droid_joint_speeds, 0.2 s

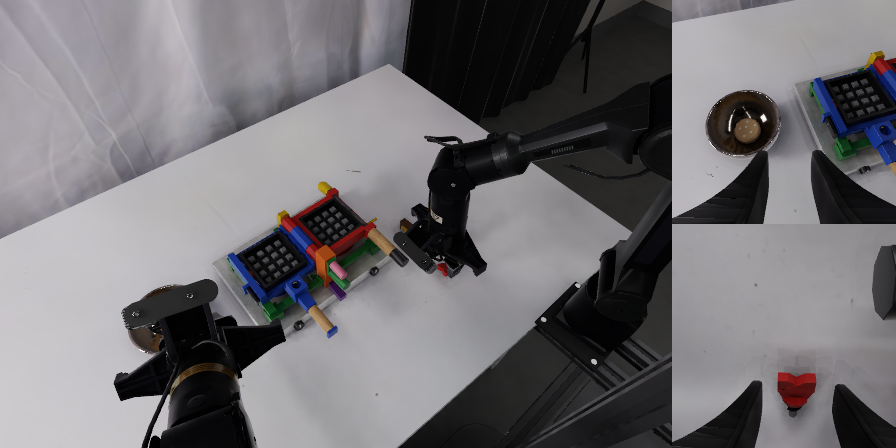R joints 21 99 -51 0 55 -57, 218 -180 39, -12 -8 -99, 99 -9 -11, 45. L joints -19 49 -35 0 29 0, 261 224 228, 75 -19 -63, -27 -96 -3, 26. Camera 0 227 697, 49 -37 -79, -60 -80 0

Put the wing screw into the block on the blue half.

[0.00, 0.08, 0.04, 0.00, -0.12, 0.00, 0.54, 0.00, 0.00, 0.00, 0.00, 0.00, 0.00, 0.75]
